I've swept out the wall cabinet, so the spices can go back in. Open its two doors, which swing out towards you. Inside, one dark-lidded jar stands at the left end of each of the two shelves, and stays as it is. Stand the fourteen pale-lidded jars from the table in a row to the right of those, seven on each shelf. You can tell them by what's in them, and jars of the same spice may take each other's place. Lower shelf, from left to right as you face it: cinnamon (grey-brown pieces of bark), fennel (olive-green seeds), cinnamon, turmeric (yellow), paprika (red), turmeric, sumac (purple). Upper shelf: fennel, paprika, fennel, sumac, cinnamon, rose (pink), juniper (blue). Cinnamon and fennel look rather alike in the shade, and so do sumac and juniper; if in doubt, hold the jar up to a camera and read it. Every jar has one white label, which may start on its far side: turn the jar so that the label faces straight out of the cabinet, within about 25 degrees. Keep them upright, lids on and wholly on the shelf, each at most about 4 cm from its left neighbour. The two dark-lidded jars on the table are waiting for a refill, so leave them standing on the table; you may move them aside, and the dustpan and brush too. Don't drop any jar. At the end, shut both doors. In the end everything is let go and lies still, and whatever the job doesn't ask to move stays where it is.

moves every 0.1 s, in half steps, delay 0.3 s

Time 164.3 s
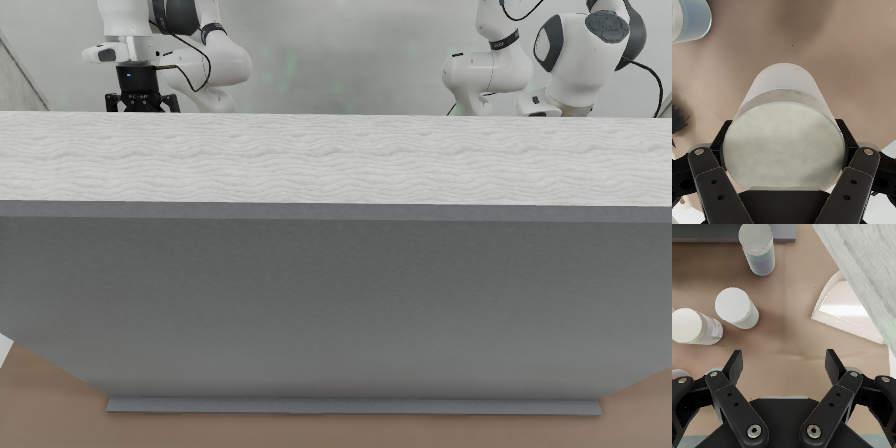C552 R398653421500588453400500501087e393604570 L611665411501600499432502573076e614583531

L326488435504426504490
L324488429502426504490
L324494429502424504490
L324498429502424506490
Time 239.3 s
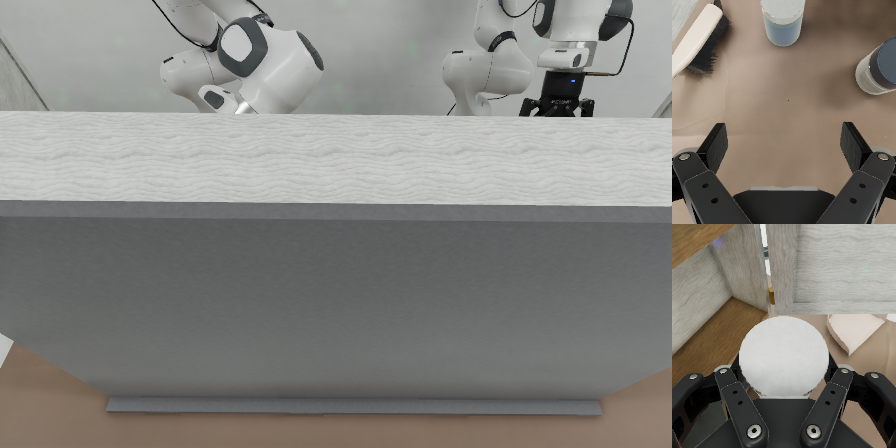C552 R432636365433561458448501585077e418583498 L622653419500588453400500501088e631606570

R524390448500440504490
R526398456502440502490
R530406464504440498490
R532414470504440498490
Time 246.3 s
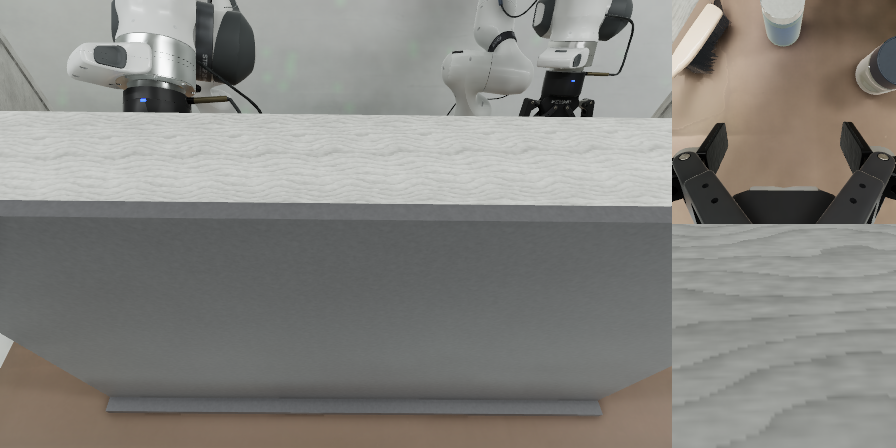C552 R448598319500560420400501500087e420588482 L622653419500588453400500501088e631606570

hold
hold
hold
hold
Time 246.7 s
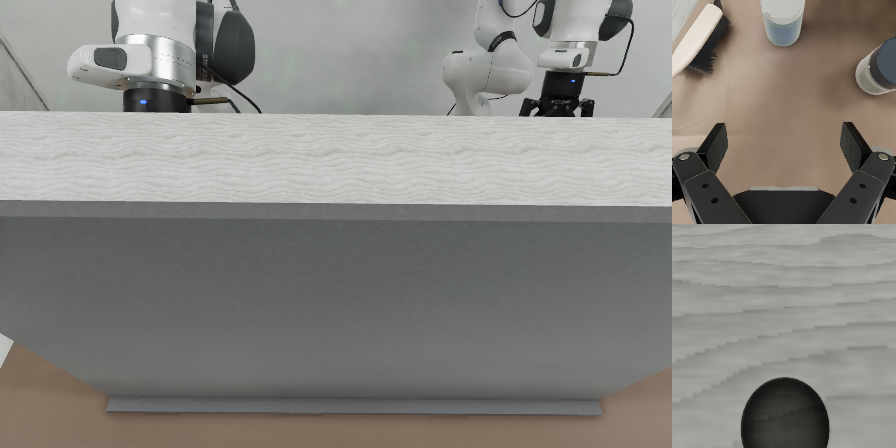C552 R448598319500560420400501501087e420588482 L622653419500588453400500501088e631606570

R500494508
R498488518
R498480528
R498472538
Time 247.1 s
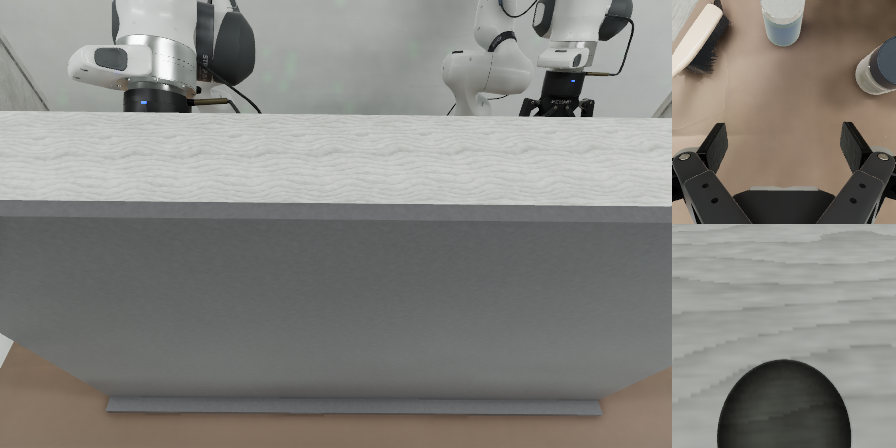C552 R448598319499560420400500501087e420588482 L622653419500588453400500501088e631606570

R496468548
R496466554
R499460572
R499452586
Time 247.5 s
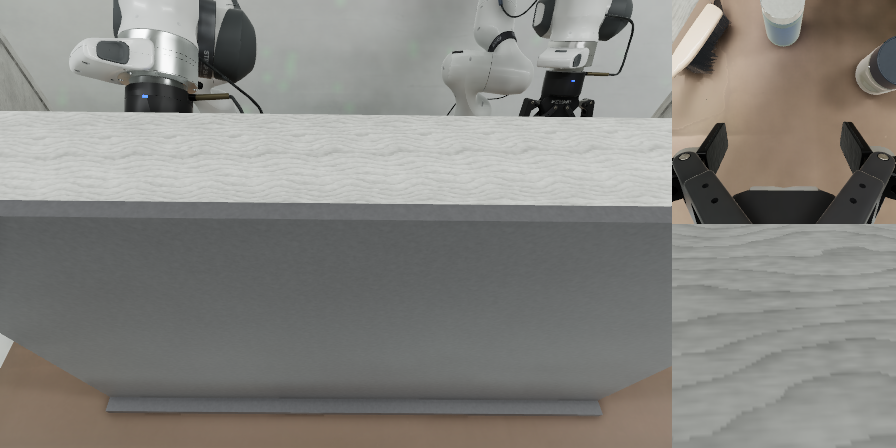C552 R448596320499560420400500501087e419588483 L622653419500588453400500501088e631606570

R505458596504494498500
R511464598506490498500
R523496586508484500500
R533522572512476502500
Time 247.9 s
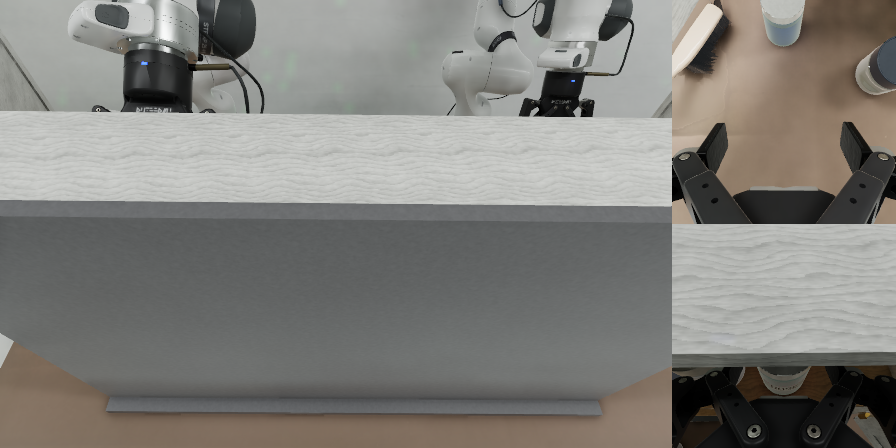C552 R448589327498560420400499502087e417586488 L622653419500588453400500501088e631606570

R550562556516464504500
R568588548520454502500
R582608549522446502500
R590616553522442502500
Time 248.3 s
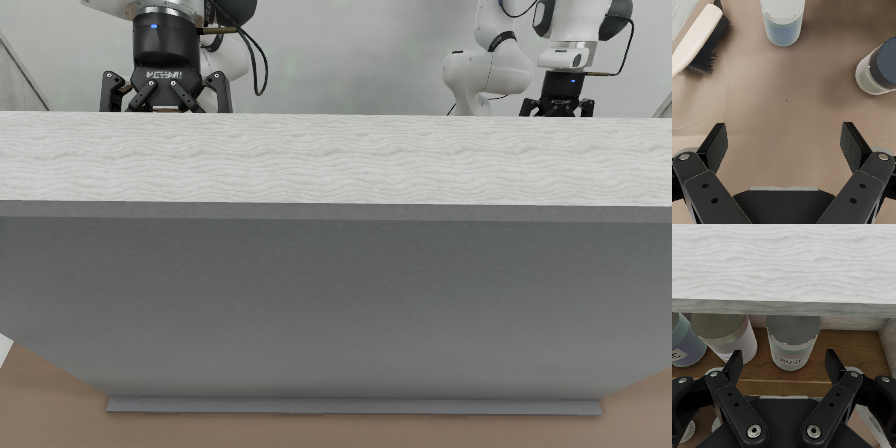C552 R453588338504563422400499494087e414583495 L622653420500588453400500501088e631606570

R592620565518438502500
R591622573516436500500
R585622583512436500500
R579618591508438498500
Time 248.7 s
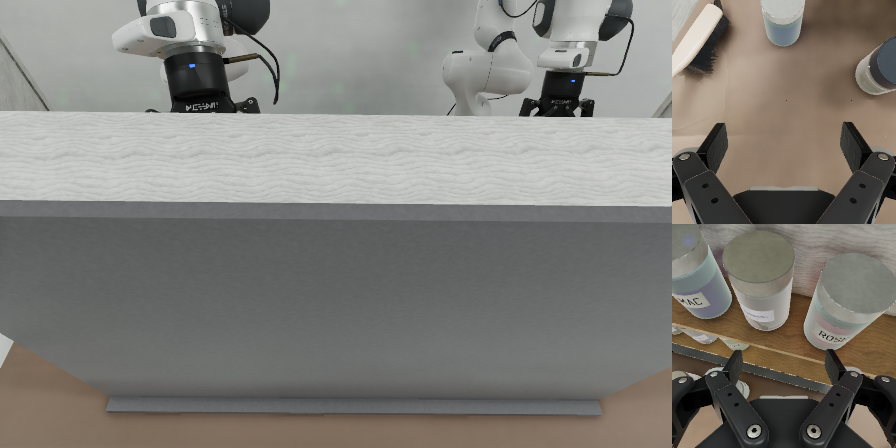C552 R465606343520573435405498468087e415583496 L622653420500588453400500501088e631606570

R571614604502442496500
R565610614500442494500
R555608624496444492500
R547606628494446490500
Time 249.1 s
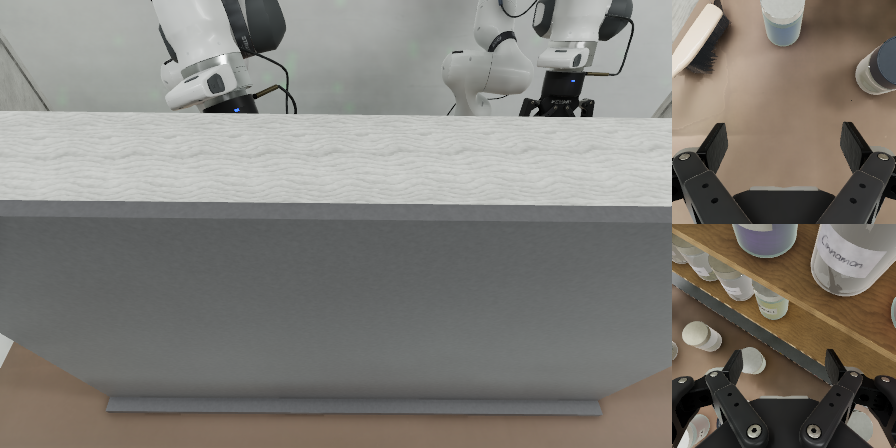C552 R477624352534578448417499444087e415582497 L622653420500588453400500501088e631606570

R539602634492450488500
R533600636492454486500
R525596640490456484500
R519592642490458482500
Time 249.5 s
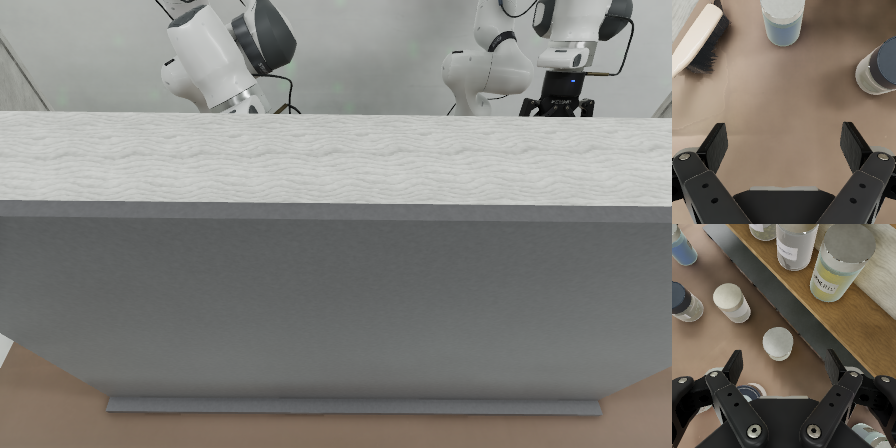C552 R487643368547579461437500423087e413581502 L622653420500588453400500501088e631606570

R511590644488460478500
R505586644488464476500
R501586644490466476500
R499584644490466476500
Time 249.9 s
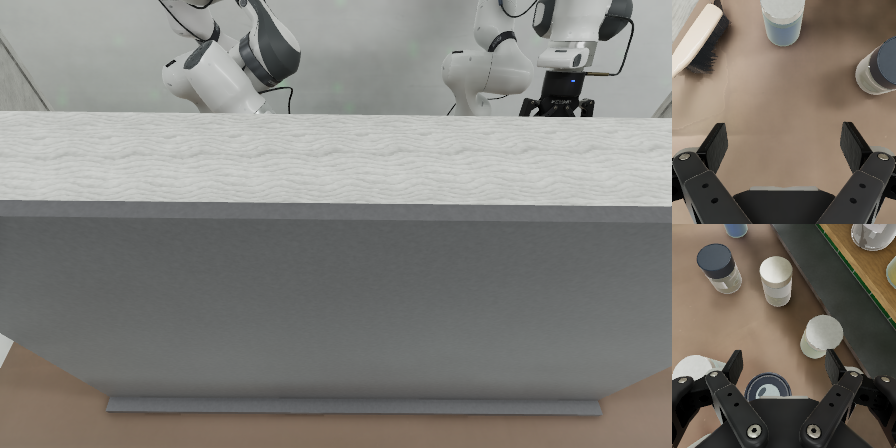C552 R495662390561575474460501408087e408581507 L622653420500588453400500501088e631606570

R501578636492468476500
R501572628492470476500
R501554606494476478500
R501538586494482480500
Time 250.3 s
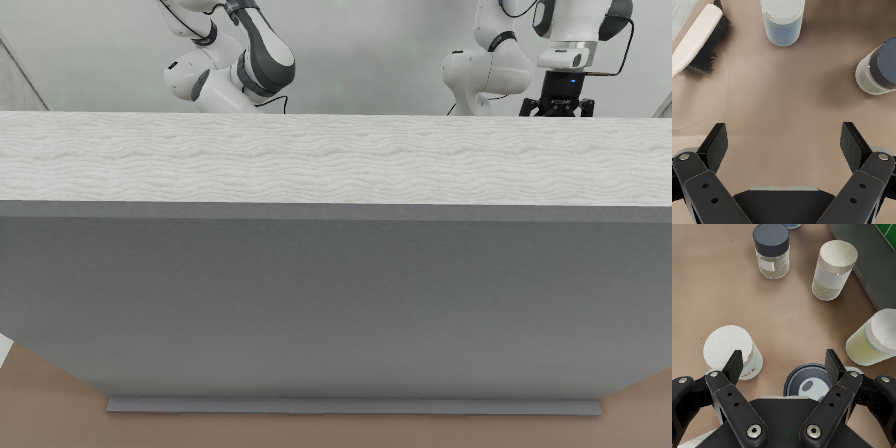C552 R497676408570569484477502403087e404581510 L622653420500588453400500501088e631606570

R498512552496490482500
R496494528496496484500
R496482512496500486500
R496478506496502488500
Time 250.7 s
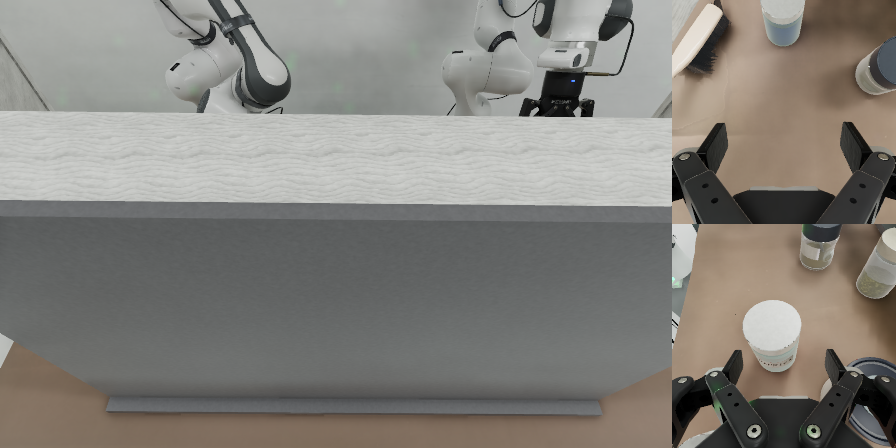C552 R498688423576565494490501400087e401581510 L622653420500588453400500501088e631606570

R496478504496502488500
R496480506496502488500
R496482506498502490500
R496488506498502492500
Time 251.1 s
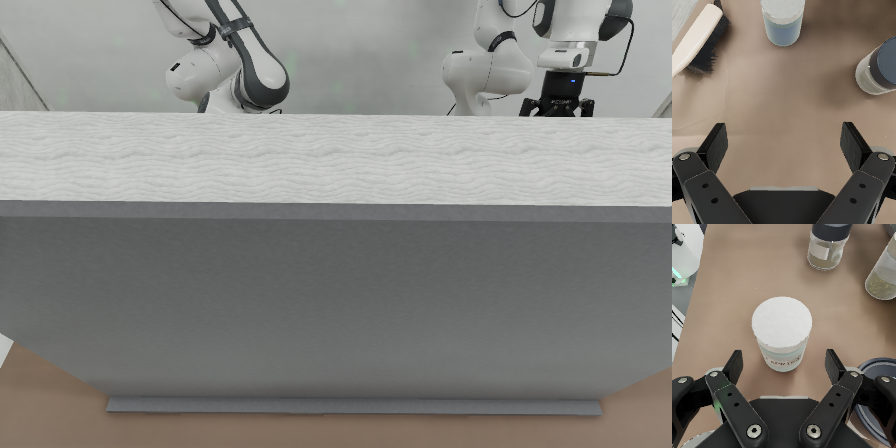C552 R498689425577564495492501400087e401581511 L622653420500588453400500501088e631606570

R498492504
hold
hold
R502504496
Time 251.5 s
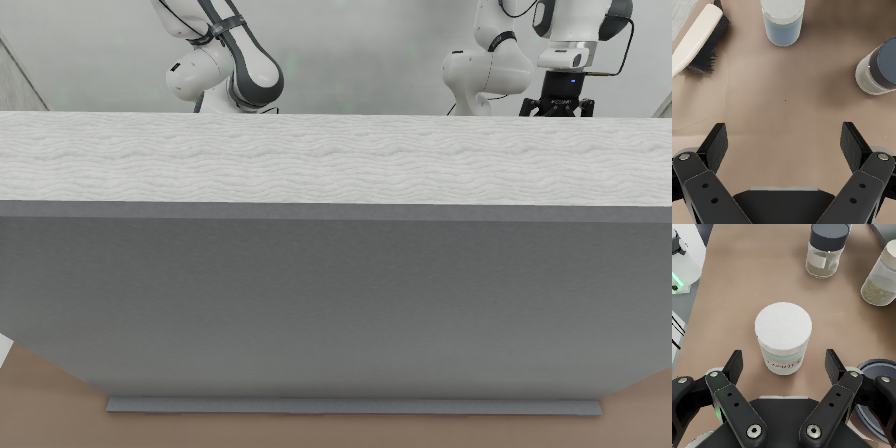C552 R498687426580560493491500400087e398581512 L622653420500588453400500501088e631606570

R502506494
R502506494
R500506494
R500506494
R500506494
R500506494
R500506494
R500506494
R500504494
R500504494
R502502494
R502498494
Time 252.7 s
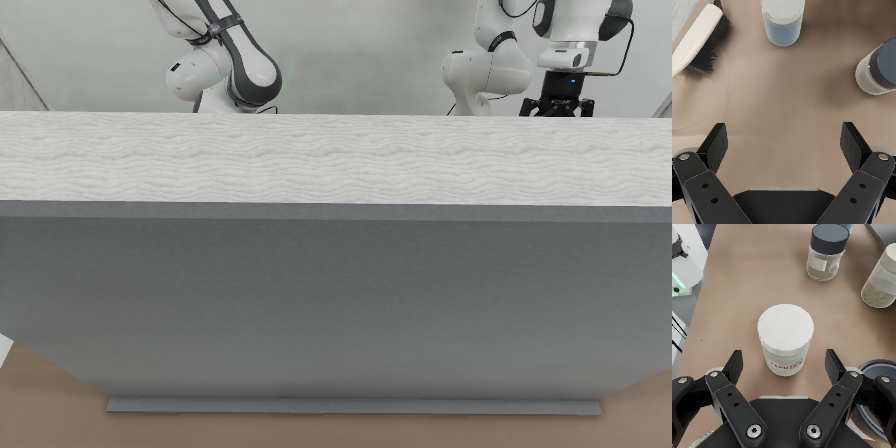C552 R497686427580559493491500400087e397581512 L622653420500588453400500501088e631606570

R502498494
R502498496
hold
hold
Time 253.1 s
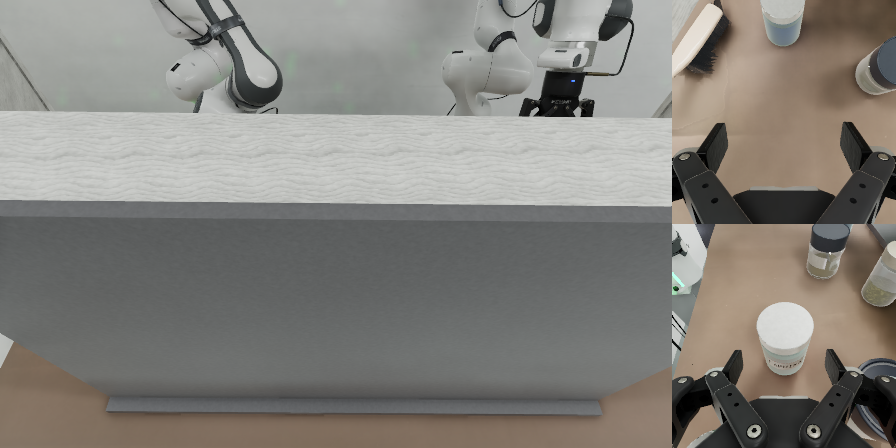C552 R497687426580560493492500400087e398581512 L622653420500588453400500501088e631606570

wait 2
R516512500
R530524498
R546536496
R556546494
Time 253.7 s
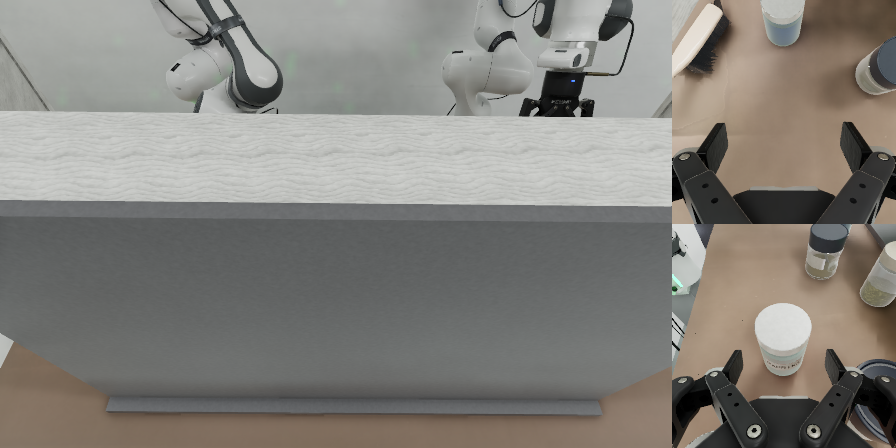C552 R498687426580560493491500400087e399581511 L622653420500588453400500501088e631606570

R556546492
R554544492500498506500
R548538492
R542530494
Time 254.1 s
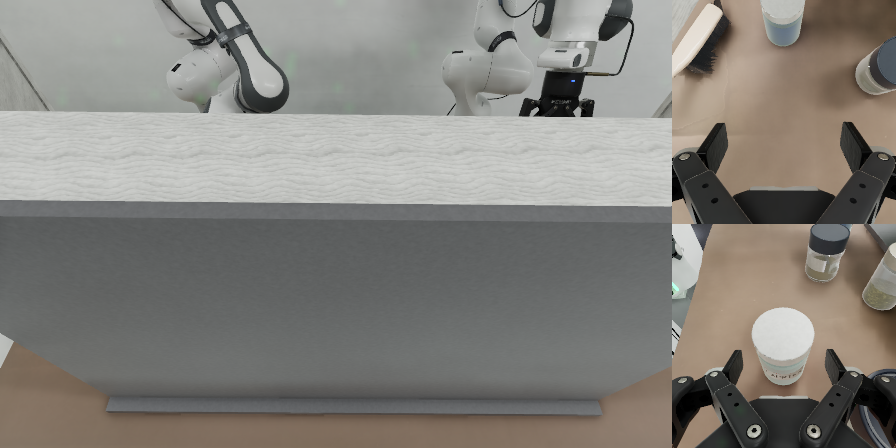C552 R503690425581558492490500400087e404581508 L622653420500588453400500501088e631606570

R538524498
R534520502
R524512504
R516506504
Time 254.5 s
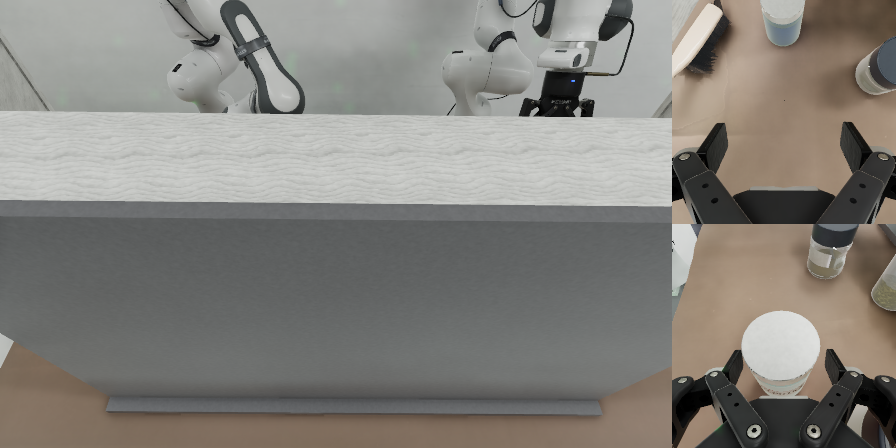C552 R510697424580560493491500400087e414581503 L622653420500588453400500501088e631606570

R510500502
R506496502
R504496504
R504496504
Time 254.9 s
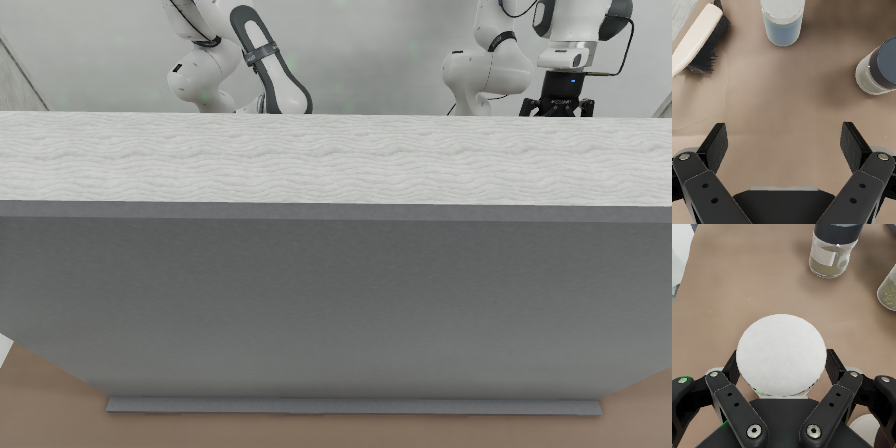C552 R512699424579561493491500400087e417582501 L622653420500588453400500501088e631606570

R504496504
R504496504
hold
hold
hold
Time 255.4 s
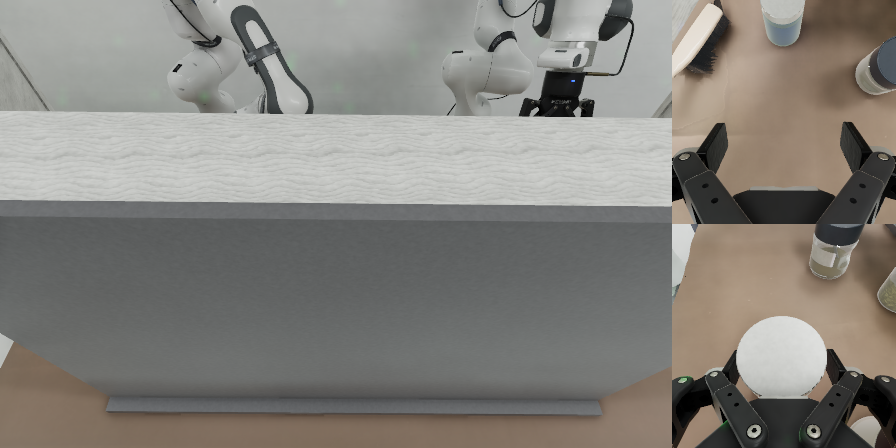C552 R513699424579560493491500400087e417582501 L622653420500588453400500501088e631606570

hold
R498498500500500500460
R498498500500500500460
R498498500500500500460
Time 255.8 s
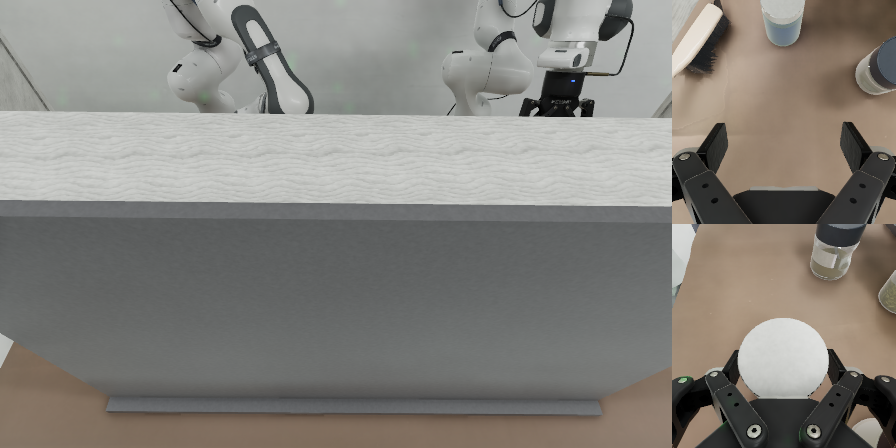C552 R513699425579560493491500400087e417582501 L622653420500588453400500501088e631606570

R498498502500500500460
R498498502500500500460
R498498502500500500460
hold
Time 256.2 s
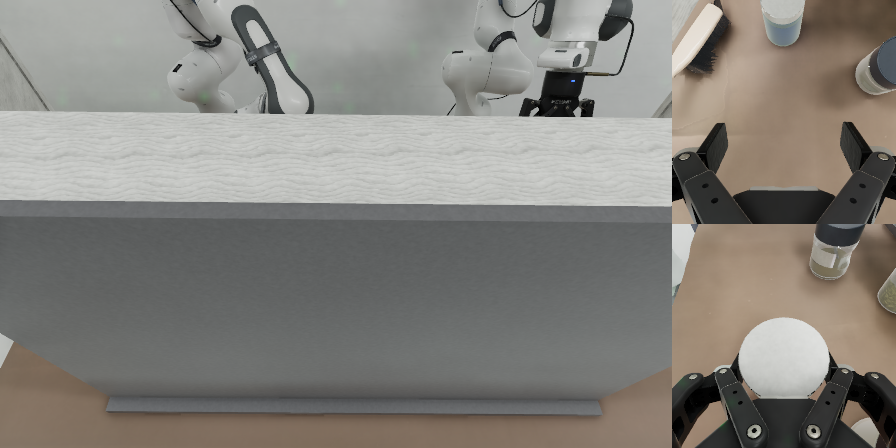C552 R513699424579561493491500400077e417582501 L622653420500588453400500501088e631606570

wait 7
R500472500
R500444500
R504406486502506498490
R510374474502510498490
R518350452500520496490
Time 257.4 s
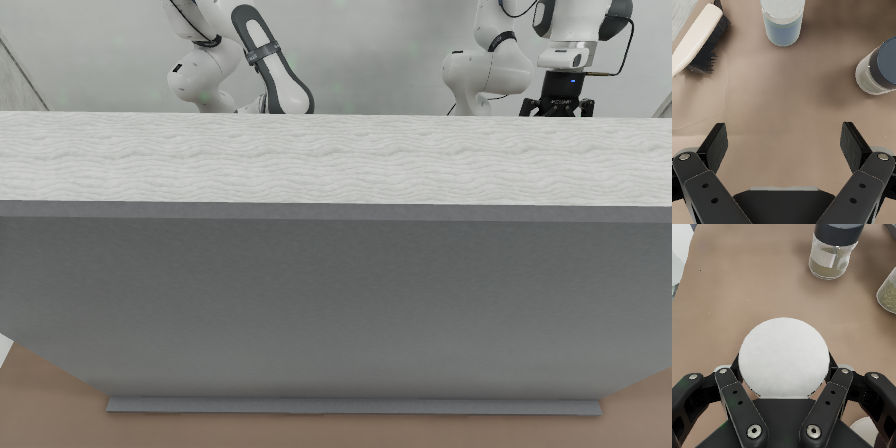C552 R513698424579561492491499400077e416582502 L622653420500588453400500501088e631606570

R522340436500526496490
R525340424500530496490
R527344418502532498490
R527352412502534500490
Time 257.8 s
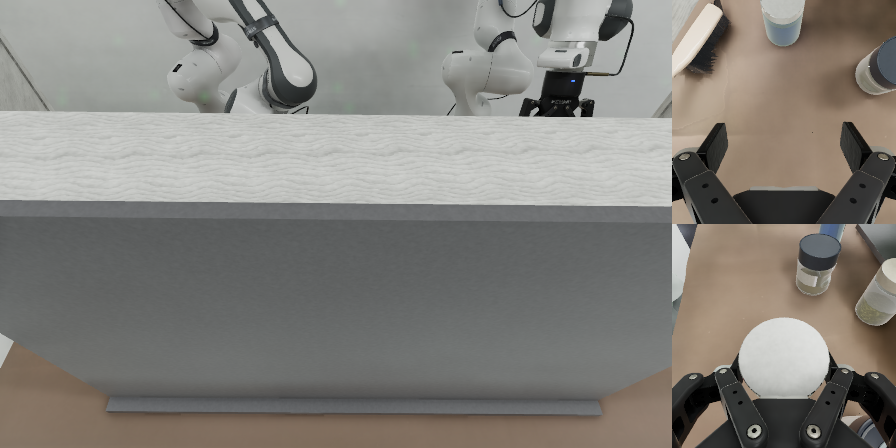C552 R514682420578561487484499401077e410581506 L622653420500588453400500501088e631606570

R527356408502536500490
R521362400502540500490
R515368396502542500490
R505384390502546500490
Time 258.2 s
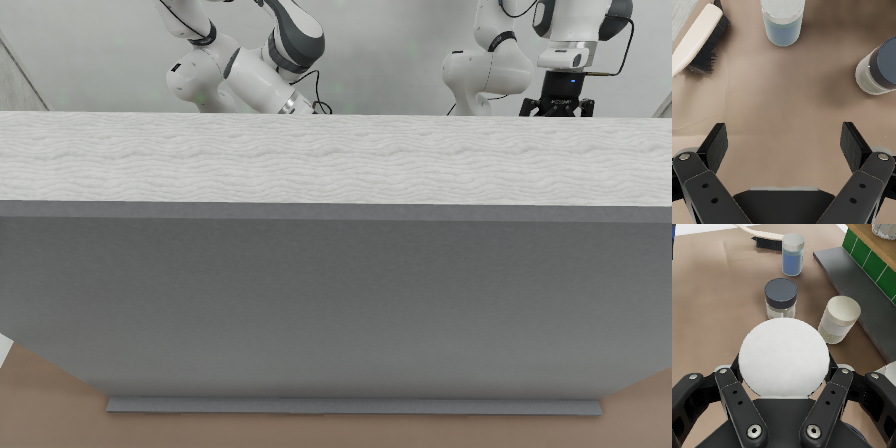C552 R518658408575560473466499406077e406580511 L622653420500588453400500501088e631606570

R497400384502548502490
R485426380504552502490
R477446376504554502490
R465470374504556502490
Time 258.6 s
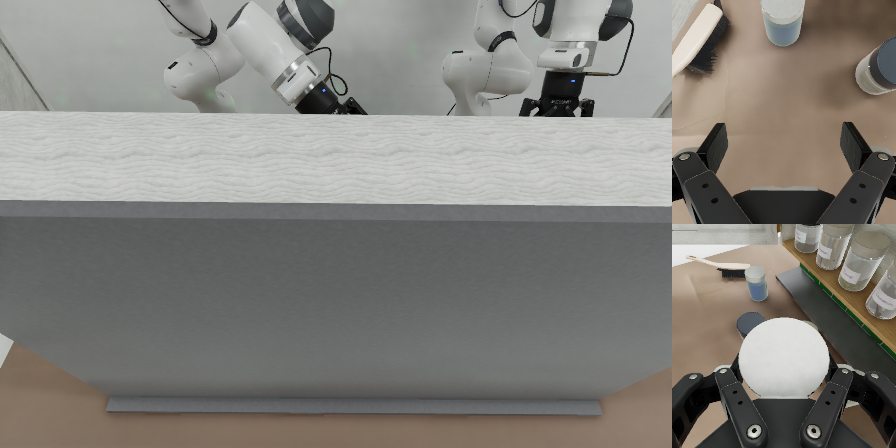C552 R518636396568559456446499416077e408580513 L622653420500588453400500501088e631606570

R455486376504556502490
R441508378502556500490
R431524382502556500490
R417544387502556500490
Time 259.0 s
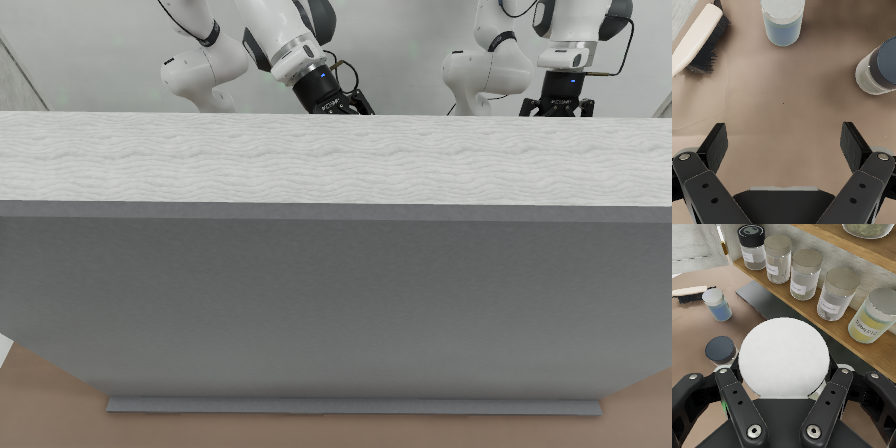C552 R513625382553559440425500433077e412580513 L622653420500588453400500501088e631606570

R407558391502556500490
R395576397502556498490
R385588399502558498490
R385592409504554500490
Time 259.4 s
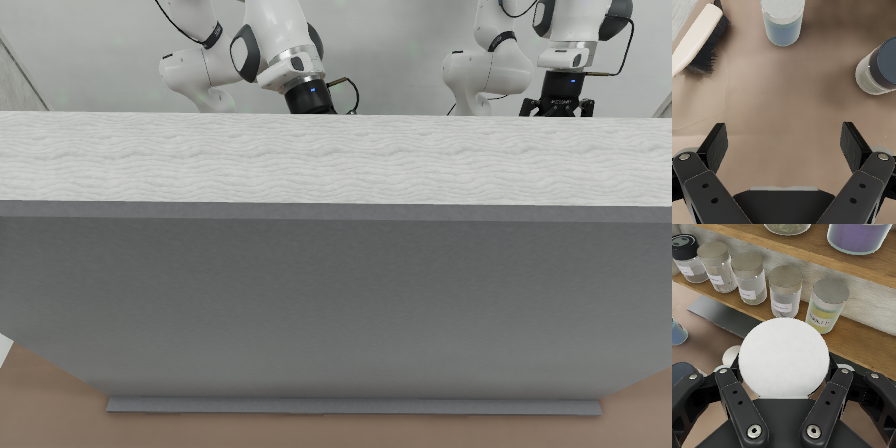C552 R502628368534560427410499457077e416581509 L622653420500588453400500501088e631606570

R391588415504550500490
R411570427502540502490
R428556435500534502490
R452532448498522502490
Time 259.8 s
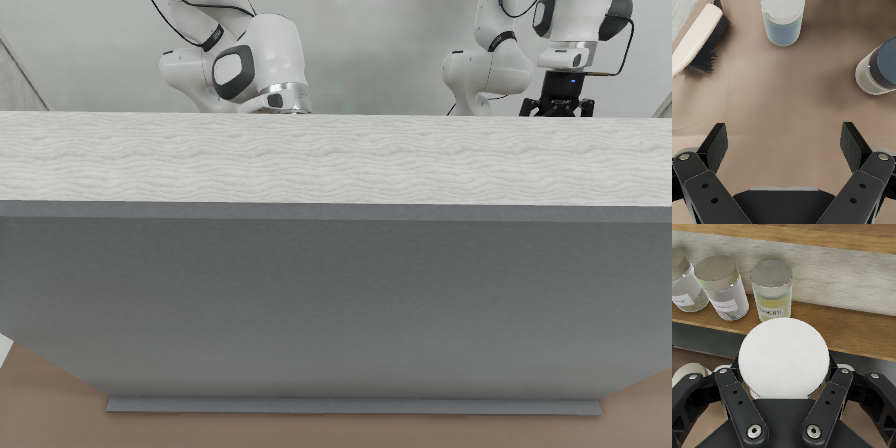C552 R486640358514560421401501483077e417582503 L622653420500588453400500501088e631606570

R468516458498516502490
R478506466498510502490
R480502468498508504490
R482502470498508504490
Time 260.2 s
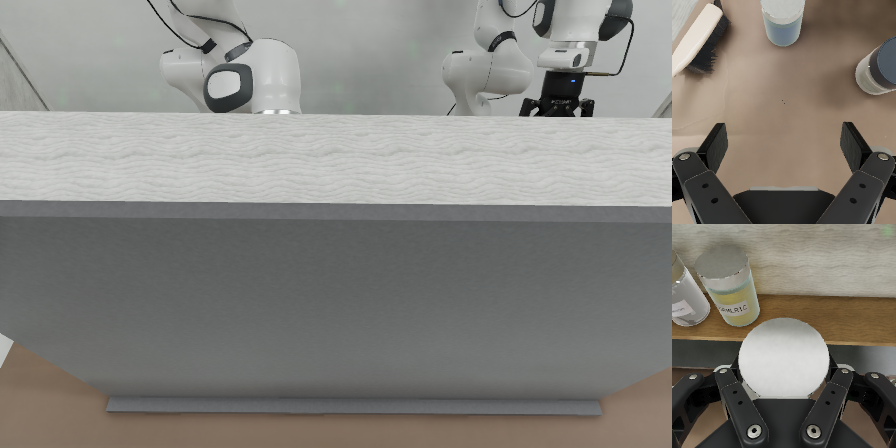C552 R478649353504561421400502497077e417582498 L622653420500588453400500501088e631606570

R482504470498508504490
R486506474498506504490
R492506480
R498506488
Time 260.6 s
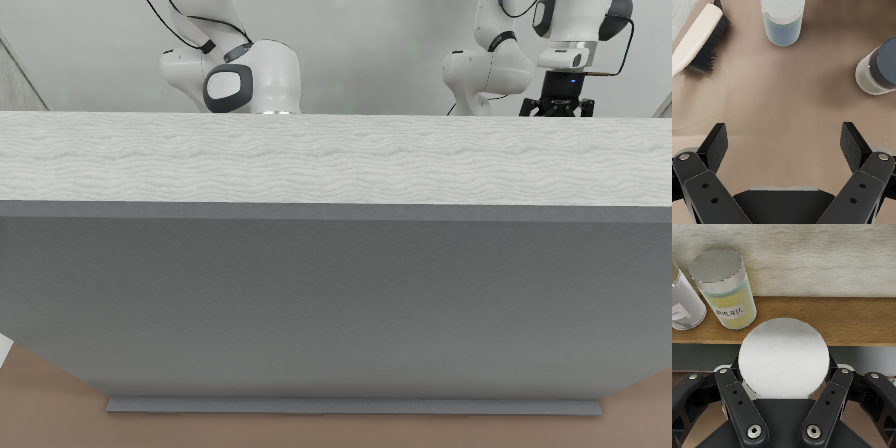C552 R476648352502560420400501499077e417583497 L622653420500588453400500501088e631606570

R500502496
hold
R500496504
R500496506
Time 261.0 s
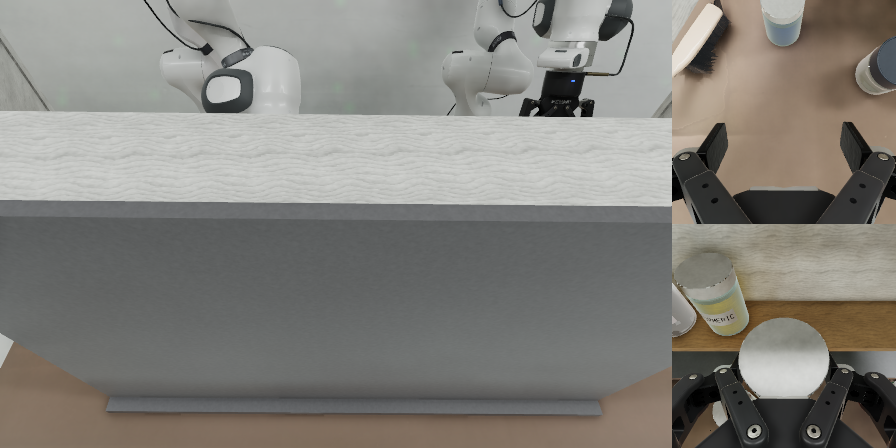C552 R475649349499560420400500501077e417583495 L622653420500588453400500501088e631606570

R498498506
R496498506
R496498504
R496498504
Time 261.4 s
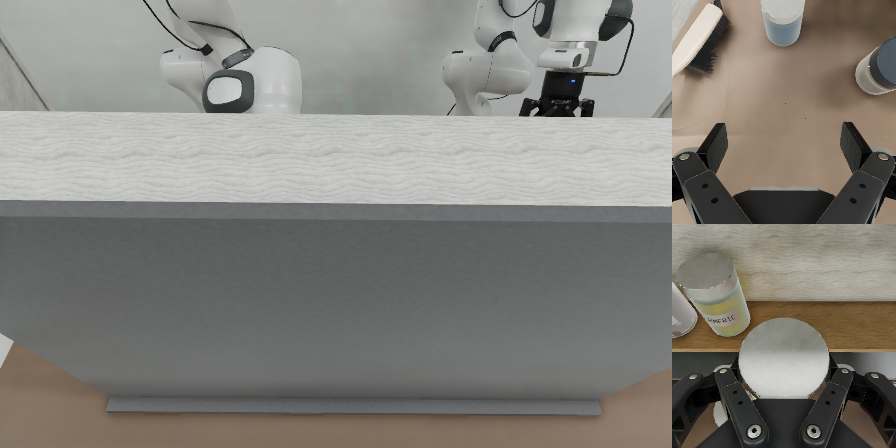C552 R475649348499560420400500501077e417583494 L622653420500588453400500501088e631606570

R496498504
R496498504
R496498504
R496498504
R496498504
R496500504
R498500504
R498502504
R498504504
R498504504
R498504504
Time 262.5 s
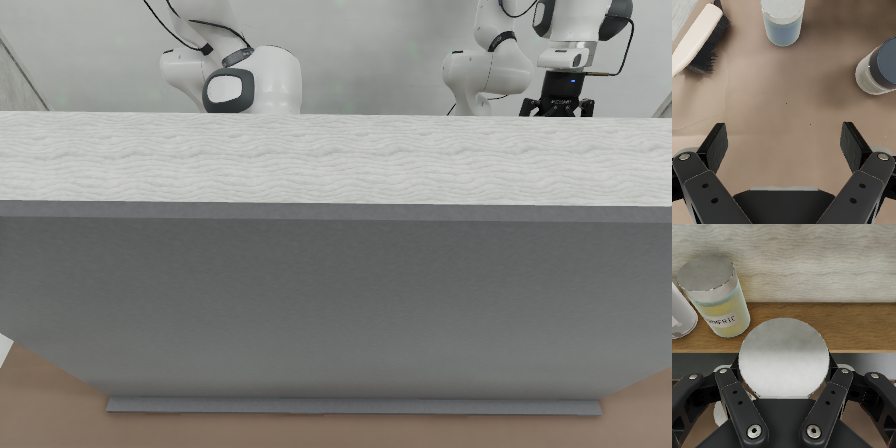C552 R475649348499560420400500501077e417583495 L622653420500588453400500501088e631606570

hold
hold
hold
hold
hold
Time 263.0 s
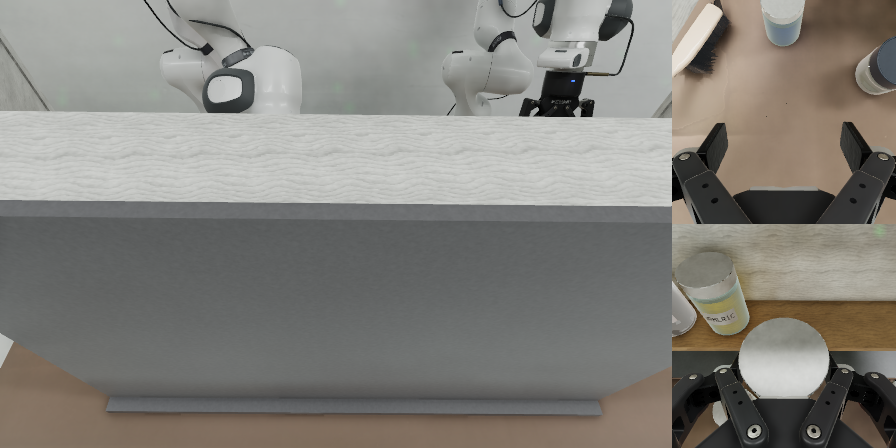C552 R475649349499560420400500501077e417583495 L622653420500588453400500501088e631606570

hold
R500500476
R502500454
R503502428
R507504406
R513508390
R515514380
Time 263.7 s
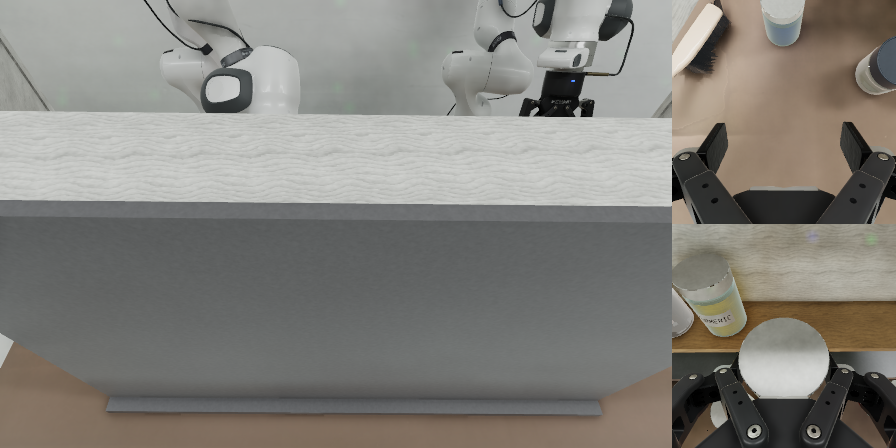C552 R474649348498560420400500502077e417583494 L622653420500588453400500501088e631606570

R517516376
R517514376
R519514382
R519512386
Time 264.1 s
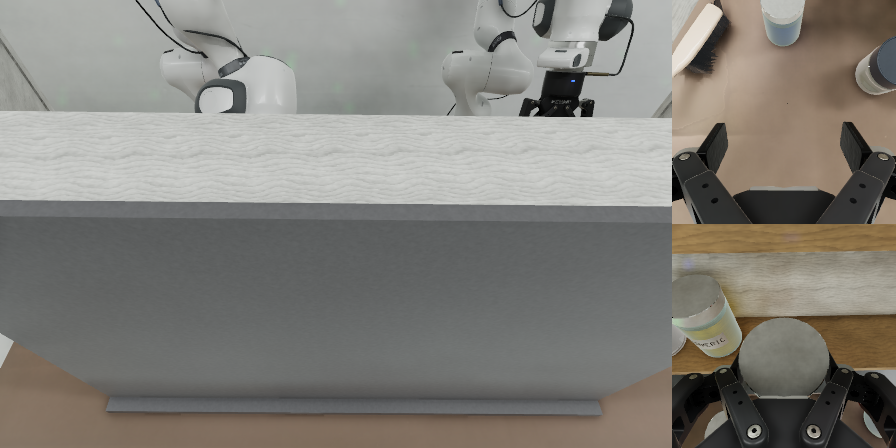C552 R472648338498559420400500503077e417586486 L622653420500588453400500501088e631606570

R517516414
R518520440
R518524462504496500490
R518524474504496500490
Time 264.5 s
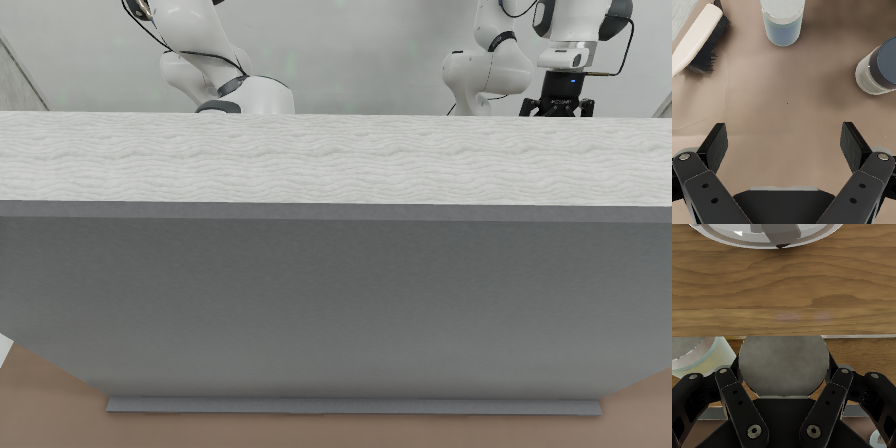C552 R472648325498559419400500502077e418591476 L622653420500588453400500501088e631606570

R518518480
R518514480
R518514480
R518514480
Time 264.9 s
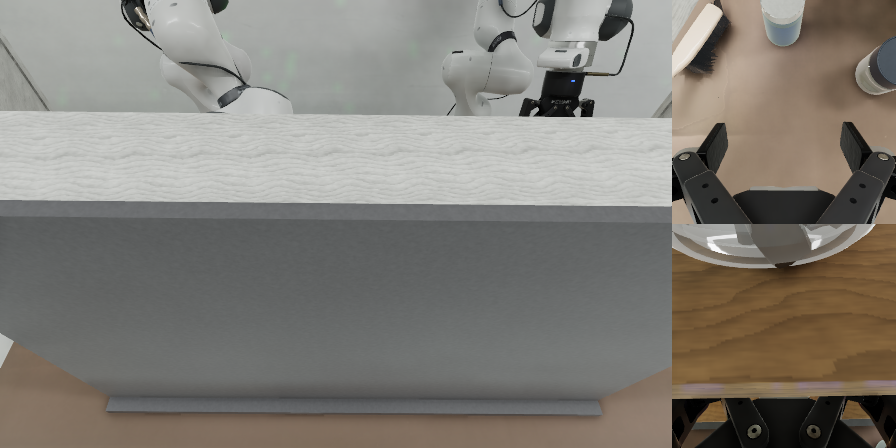C552 R472650321498559419400500502077e418594471 L622653420500588453400500501088e631606570

R518514480
R518514480
R516512480
R512510484
R508506490
R502502496
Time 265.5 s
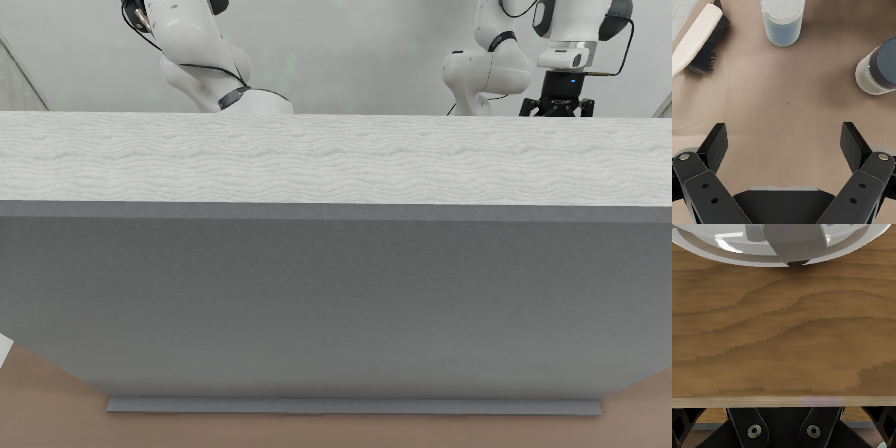C552 R473651320499559419400499501077e418594470 L622653420500588453400500501088e631606570

hold
R498498506
R498498508
R496498508
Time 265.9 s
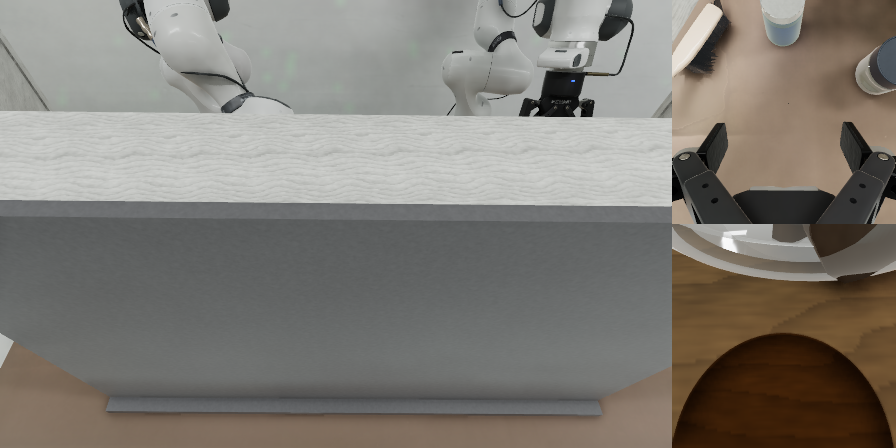C552 R475652317500560420400500500077e419596468 L622653420500588453400500501088e631606570

R496498506
R496498506
R496498506
R496498506
R496498506
R496498506
R498498506
R498500506
R498502506
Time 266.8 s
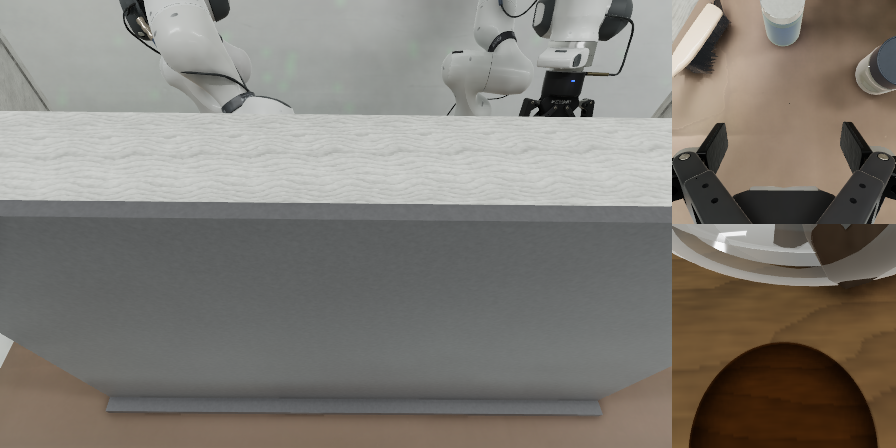C552 R475652318500560420400500500077e419596468 L622653420500588453400500501088e631606570

R498504506
R498504504
hold
hold
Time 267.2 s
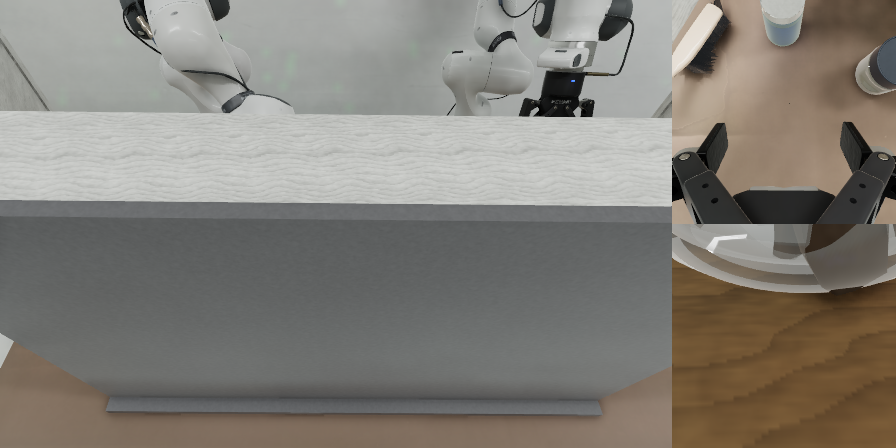C552 R475652318499560420400500501077e419596468 L622653420500588453400500501088e631606570

hold
hold
hold
hold
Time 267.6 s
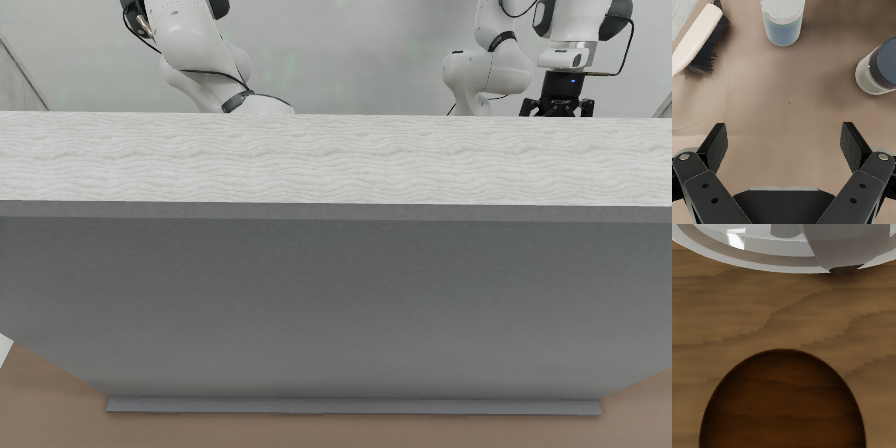C552 R475652318499560420400500501077e419596469 L622653420500588453400500501088e631606570

R502500500500500498514
R502500500500500498510
R502500500500500500510
R502500500500500500508
R502504500
R502510498
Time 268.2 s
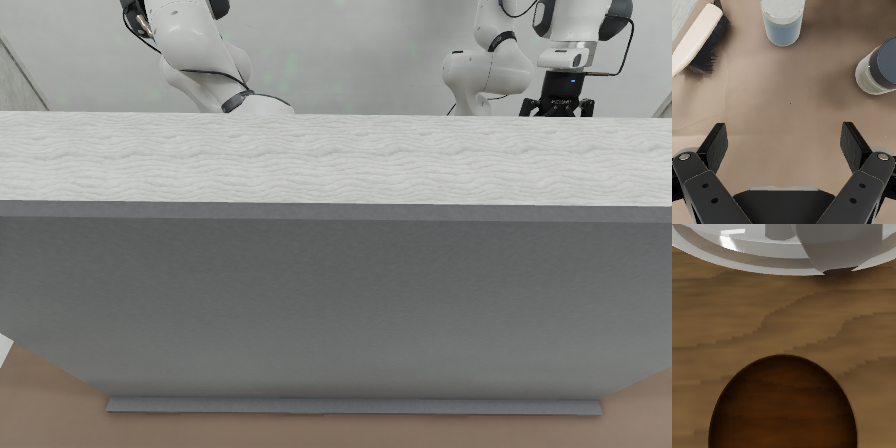C552 R474651318499560420400500501087e419596469 L622653420500588453400500501088e631606570

R502512498
R502512498
R502510498
R502508496
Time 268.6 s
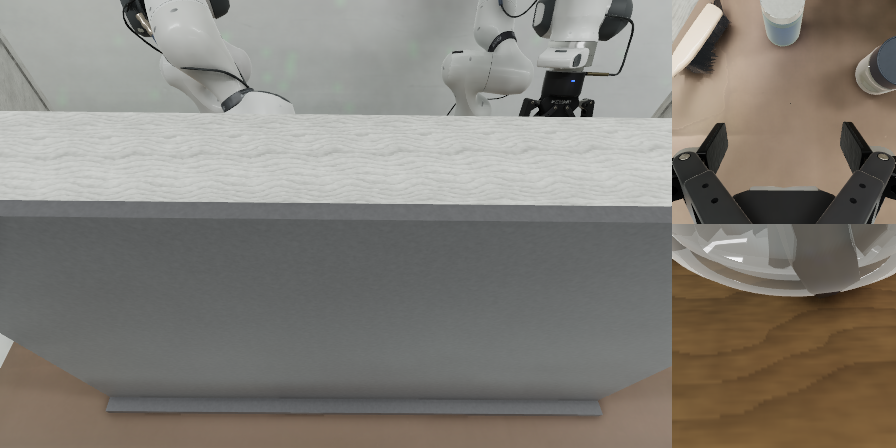C552 R474651319499560420400500501087e419595469 L622653420500588453400500501088e631606570

R502506496
R502504496
R502502496
R502500496
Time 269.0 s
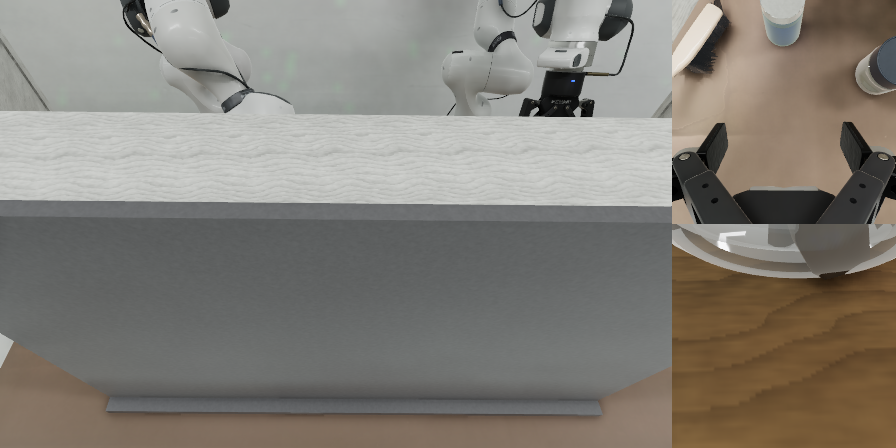C552 R474652319499560420400500501087e419595469 L622653420500588453400500501088e631606570

R502498496
R500492504
R498484512
R498476524
